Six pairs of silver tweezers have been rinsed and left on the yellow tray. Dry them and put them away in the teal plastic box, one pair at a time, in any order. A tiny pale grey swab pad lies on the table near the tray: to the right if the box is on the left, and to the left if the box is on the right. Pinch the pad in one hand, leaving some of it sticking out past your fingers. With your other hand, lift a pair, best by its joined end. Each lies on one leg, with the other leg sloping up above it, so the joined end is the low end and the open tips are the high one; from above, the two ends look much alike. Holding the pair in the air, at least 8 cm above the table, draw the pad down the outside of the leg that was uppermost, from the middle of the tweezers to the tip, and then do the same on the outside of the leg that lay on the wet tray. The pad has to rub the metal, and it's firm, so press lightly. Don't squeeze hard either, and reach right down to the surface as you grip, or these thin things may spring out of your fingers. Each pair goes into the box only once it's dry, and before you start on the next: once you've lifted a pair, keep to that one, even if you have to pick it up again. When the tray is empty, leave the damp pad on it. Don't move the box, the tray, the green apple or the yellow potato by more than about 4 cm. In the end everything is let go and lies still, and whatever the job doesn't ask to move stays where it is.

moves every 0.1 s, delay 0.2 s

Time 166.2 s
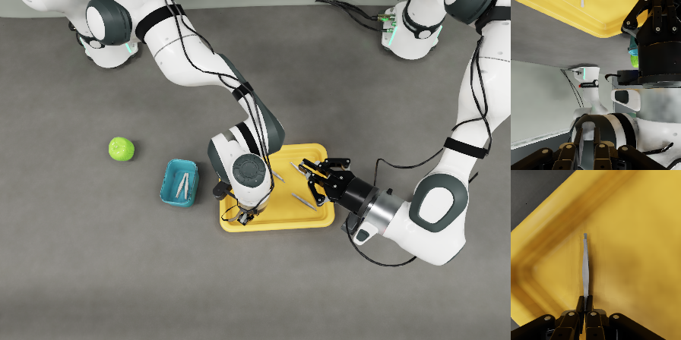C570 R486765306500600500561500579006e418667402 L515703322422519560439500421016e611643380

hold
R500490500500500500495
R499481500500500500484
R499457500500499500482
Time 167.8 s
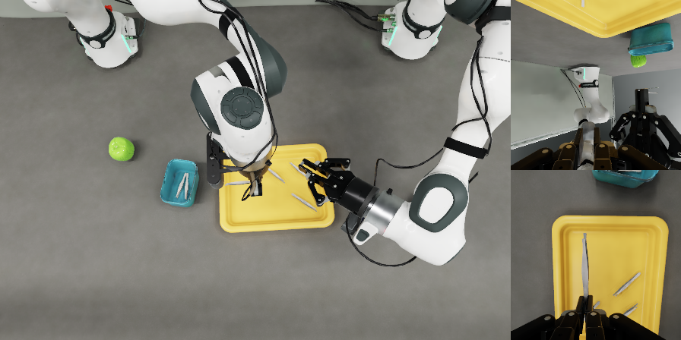C570 R488717316502600499485501599006e414638413 L515703322422519560439500421016e611643380

R489491549501438501495
R490489548501438501495
R490487547500437501495
R490486547500437501495
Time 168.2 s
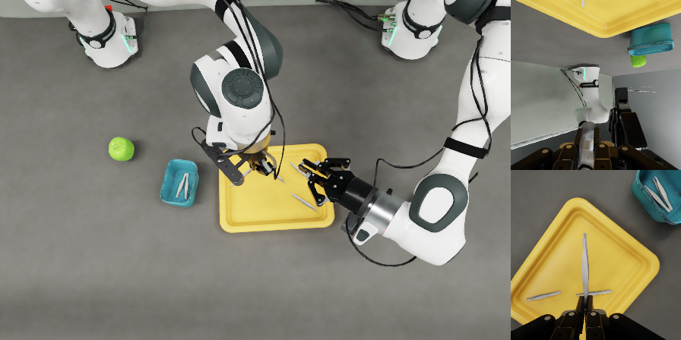C570 R487718327501600500429501570006e412629420 L515703322422519560439500421016e611643380

R491486547500437500495
R491486545499438500495
R490486543499439500495
R490486539499445500495e468470511 L495500503500501500490
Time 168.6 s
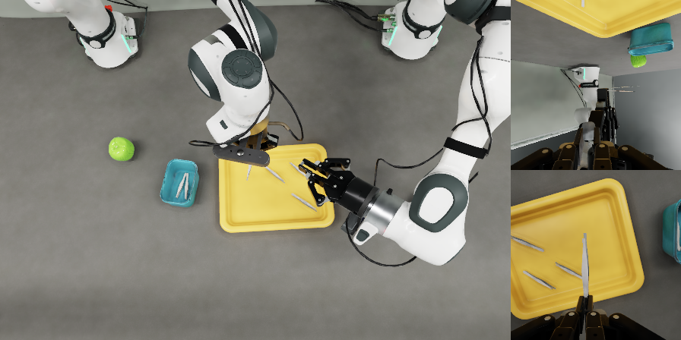C570 R486718338500600501401500514006e407621424 L515703322422519560439500421016e611643380

R491486536499450500495 L491500507500503500490
R491485529498459500495 L479500517500505500490
R491485522498466500495 L469501526500508499490
R492485516498475500495 L461503534500510499490
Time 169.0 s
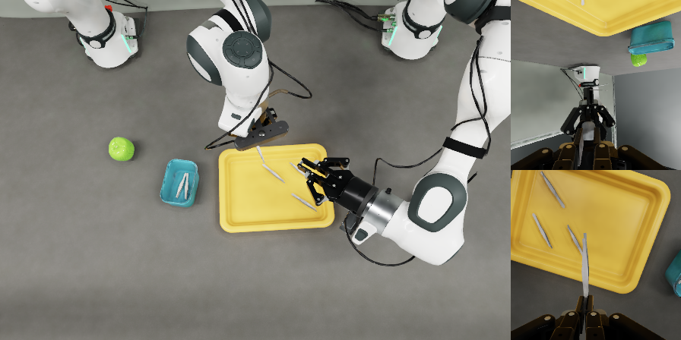C570 R485718349500600502409501459006e402616427 L514702323423519561438500421016e610643380

R493485512498482500495 L457504539500511498490
R493485507498489500495 L460505539500510497490
R494485504497494500495 L465506536499510497490
R494485502497496500495 L472509532499509497490
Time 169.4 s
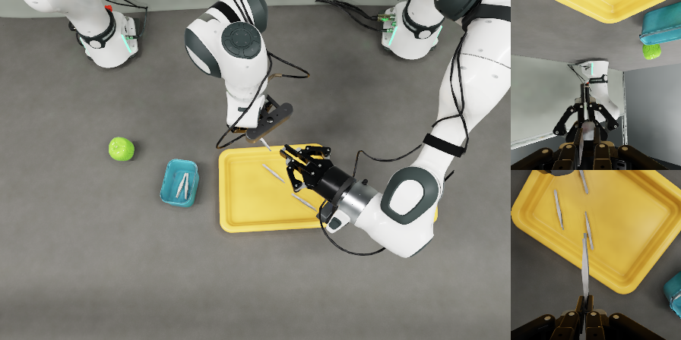C570 R484718353500600503421502438006e400613428 L503701332428517567432499427016e605643381

R494485502497497500495 L477511529499508496490
R494485502498497501495 L482515525498507496490
R494485502498498501495 L484517522498506496490
R495486503 L488516519498506496490
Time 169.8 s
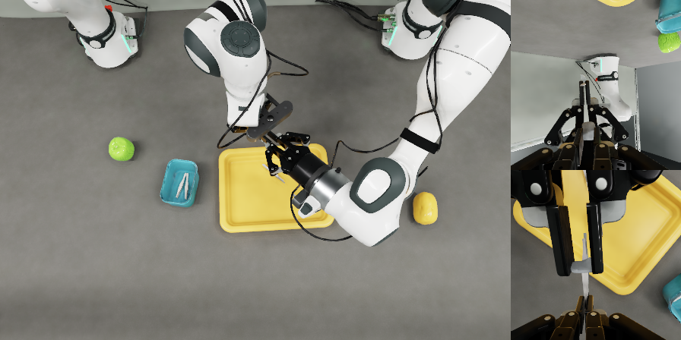C570 R484718353500600502423501436006e399613428 L492702342433516573426499432016e599644382

R496490503 L491515517498505496490
R496495503 L495513512498505496490
R497500502 L497512509498504496490
R499503501 L500510505497503497490
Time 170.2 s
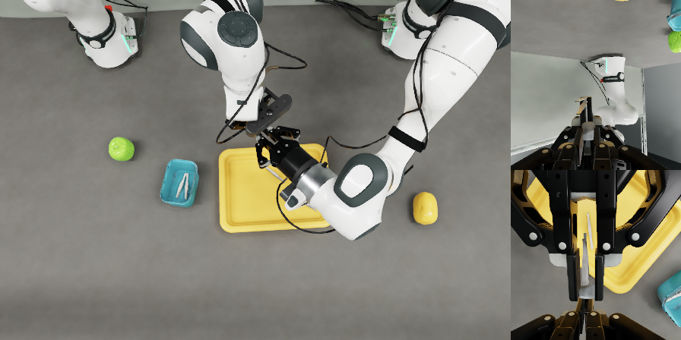C570 R483714354500600500425501434006e397611429 L488704347436516575424500435016e597645382

R501503499 L501509503497503497490
R502503499 L502508502497502497490
R502502498 L502508502497502497490
R502502498 L502508503498502497490
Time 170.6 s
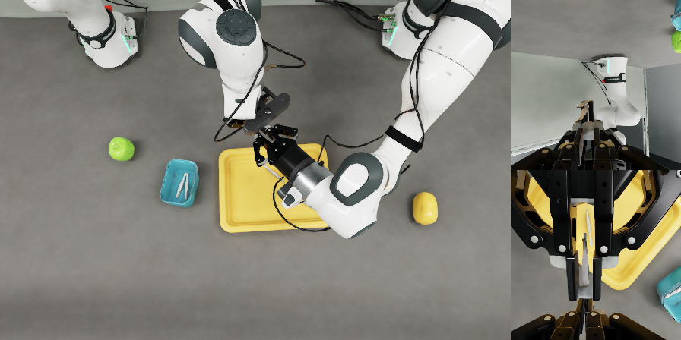C570 R482714354500600501424500435006e396610429 L487704349437516576423500436016e596645382

R502502498 L502508503498502497490
R502502498 L501507502498502497490
R502502498 L500505501
R502502498 L500502501
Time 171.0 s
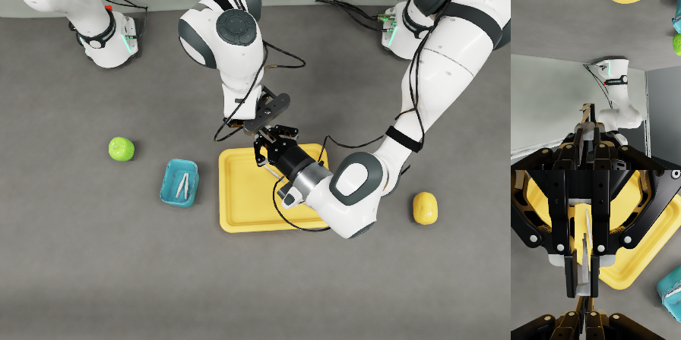C570 R482714354500600501424500435006e396611429 L487706349438518576423500437016e596645382

R502501498 L499501500
R503501497
R503500497
R503499497
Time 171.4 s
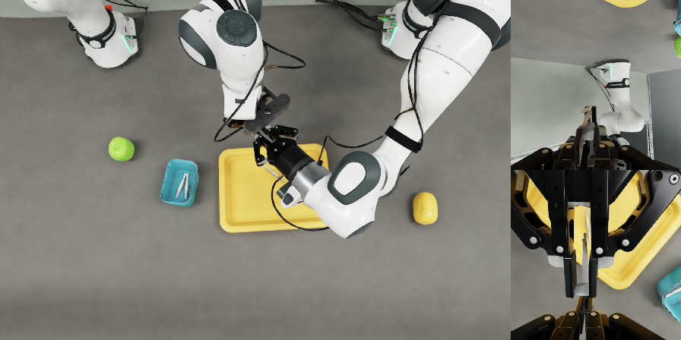C570 R482715355499600501424500435006e396611429 L487707349439519577422500438016e595645382

R502499498
R501499499
hold
hold
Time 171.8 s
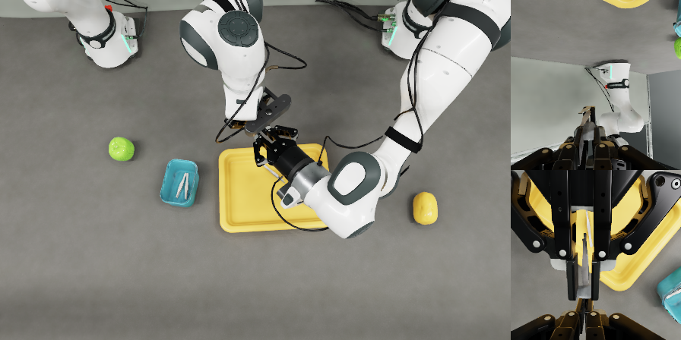C570 R482715354499600501424500435006e397611429 L487707349439519577422501437016e595646382

hold
L501502500
L501504500
L501506500
L501508500
L501507500
L501506499
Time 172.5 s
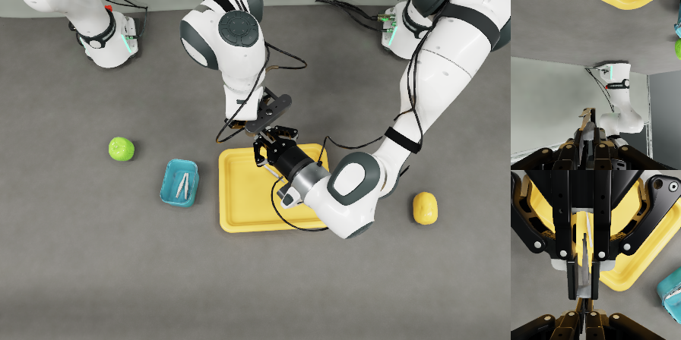C570 R483715354499600501424500435006e397611429 L487708349439519577422501437016e595646382

L502504497
L504502495
L507502491499498501490
L510501489
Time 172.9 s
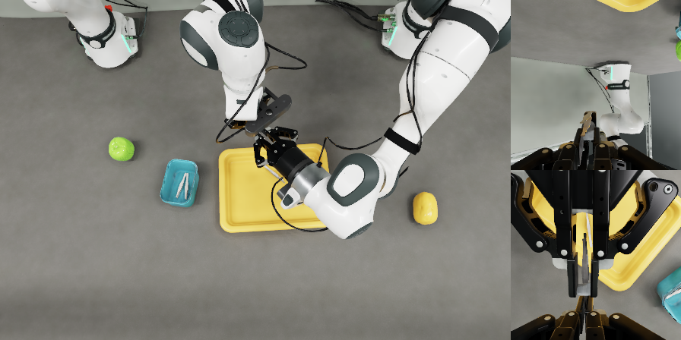C570 R482715354499600501424500435006e397611429 L487709349439519577422502437016e595647382

L513501486500497501490
L516500484500496501490
L516500485500496501490
L516500486500496501490
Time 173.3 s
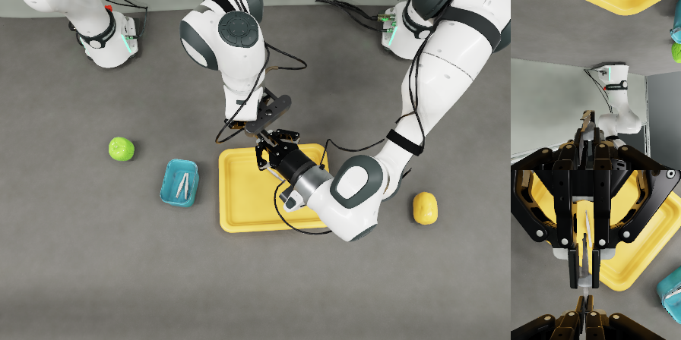C570 R482715354499600501424500435006e397611429 L489709347438520576423501436016e596647382

L513500489500497501490
L510499492
L507499495
L506499497
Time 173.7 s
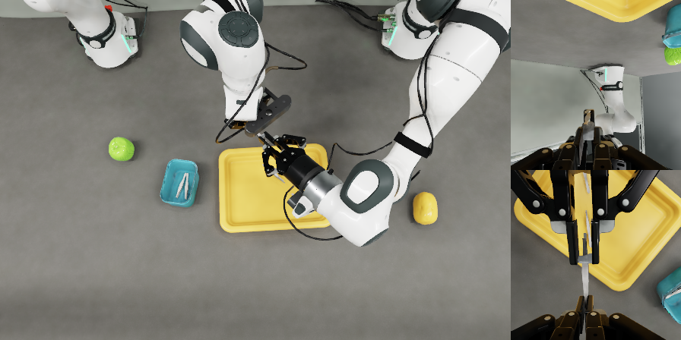C570 R482715354499600501424500435006e397611429 L492709343435520574425501434016e598647381

L505499498
L505499499
L505499499
L505499499
L505499499
L504499499
L503499500
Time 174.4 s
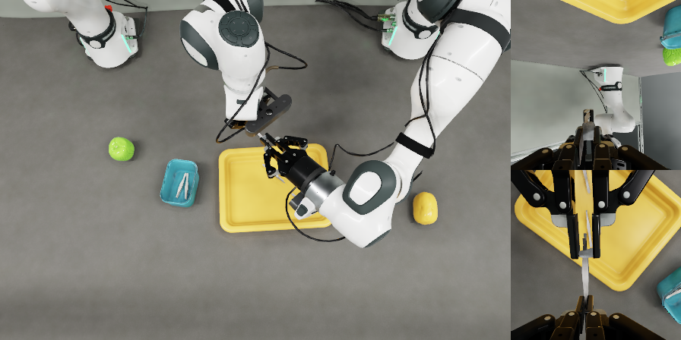C570 R483715354499600501424500435006e397611429 L493709342435520573425501434016e598647381

hold
hold
L499499502
L499499502
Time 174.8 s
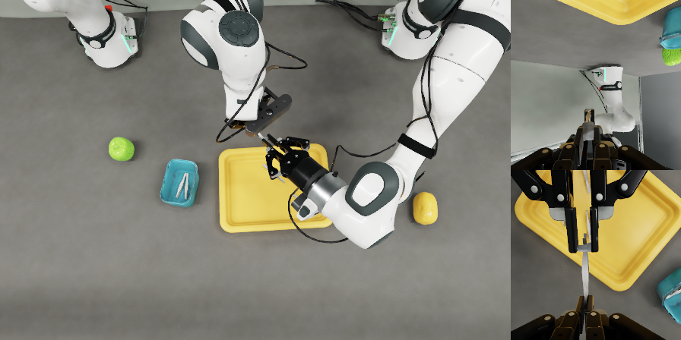C570 R483715354499600501424500435006e397611429 L494709341435520573425501433016e599647381

L499499503
L499499503
L499499503
L499499503
L499499502
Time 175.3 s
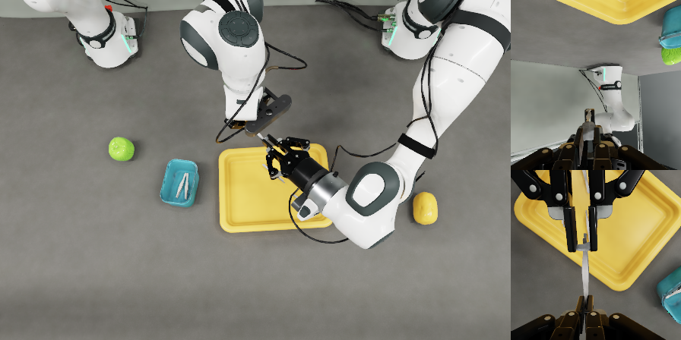C570 R482715354499600501424500435006e397611429 L494709341434519573426500433016e599647381

L499499501
hold
hold
hold
